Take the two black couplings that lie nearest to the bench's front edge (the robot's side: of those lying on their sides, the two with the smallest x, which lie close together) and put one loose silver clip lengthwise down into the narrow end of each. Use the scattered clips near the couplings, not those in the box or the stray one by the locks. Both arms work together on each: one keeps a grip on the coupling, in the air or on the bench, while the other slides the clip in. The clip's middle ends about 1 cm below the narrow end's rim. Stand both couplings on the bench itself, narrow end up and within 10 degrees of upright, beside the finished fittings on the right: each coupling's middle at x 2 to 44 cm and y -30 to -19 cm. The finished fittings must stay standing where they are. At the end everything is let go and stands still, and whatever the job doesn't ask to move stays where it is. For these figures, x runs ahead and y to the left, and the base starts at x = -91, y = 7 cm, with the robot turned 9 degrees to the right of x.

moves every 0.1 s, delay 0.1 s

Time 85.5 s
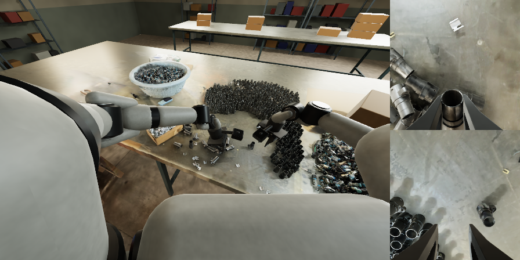C546 R575625347492600494440500580028e616560267 L531631346543589487468501405018e447549301

R439504492507477494500e487505517 L445496523492480469490
R439504491507476494500e485501521 L446498524494480468490
R440500496509476496500 L444503525496479468490
R439500496508476498500 L445505521497480468490
R439507490506475499500e477508522 L454505516499484472490
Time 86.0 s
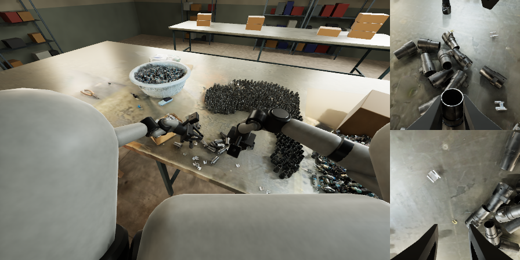C546 R545629342504600505413500549028e607566275 L506626361588548504503503400018e429561287

R439511487505475499500e475504524 L461505514501486476490
R446511495506477499500 L474502511501490482490
R447512496505478500500 L484501508501493486490
R456519495503480501500 L495498504501497492490
R466523495501483502500e477502515 L499497502501499496490
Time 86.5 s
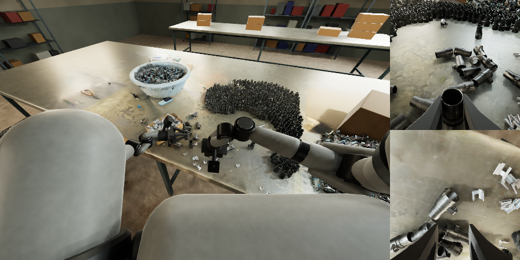C546 R518637337502599514400501509028e595572284 L490628367596517523523500403018e430575281

R484520500501491501500e486497511 L500497501
R496515504501497500500 L500496501
R499509506 L499497501
R499507502 L499497500
R498503500 L499497500
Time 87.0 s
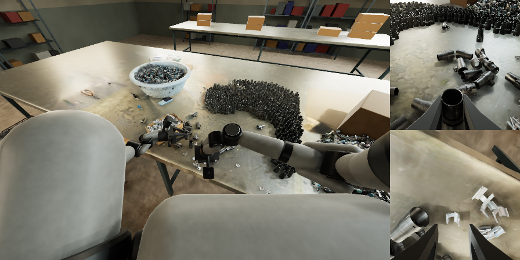C546 R513645337500599516400501498028e589574288 L491628368596515523523500403018e431576281

R499502499 L499498500
R499500500
hold
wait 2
R500503500
R501505501
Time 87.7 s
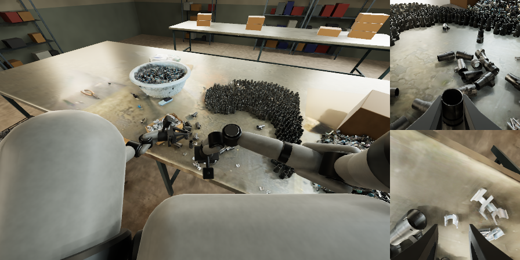C546 R512647337500599516400500498028e589575288 L490628368596514523523500403018e431576281

R501506502
R501505503
R501505503
R501503501
R500504500
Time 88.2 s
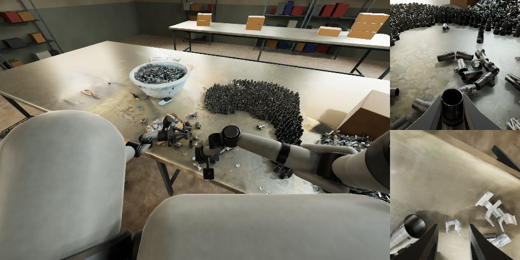C546 R513650338500599515400500498028e588576288 L490628368596514523523500403018e431576281

R500505500
R500506499
R500505499
R499503499
R499502499
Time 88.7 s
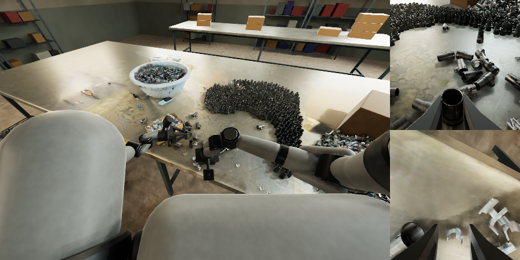C546 R513652338500599516400500498028e587577287 L490628368596514523523500403018e431576281

R499501500
R499502499
hold
R500500500
hold
R501499500
R501498499
R501498499
R501497499
R501497499
R501497498
R501497496
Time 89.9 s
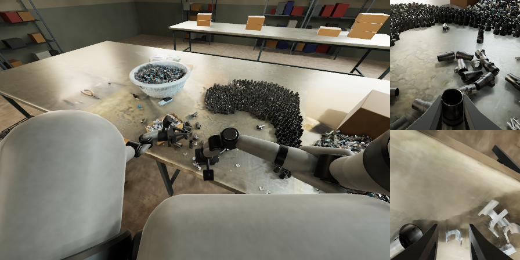C546 R513652338500599516400500498028e587577287 L490628368596514523523500403018e431576281

R502498497
R502499498
R502499498
R501499498
R501499499
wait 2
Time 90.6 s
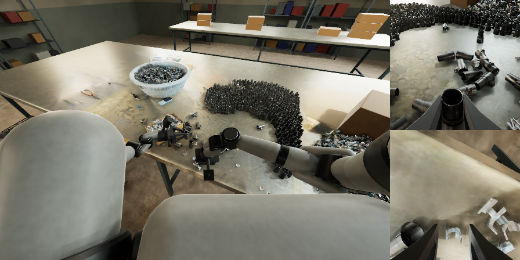C546 R513652338499599516400500498028e588577287 L490628368596514523523500403018e431576281

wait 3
R501499498
R500499497
R500500498
R500501499
R500502500
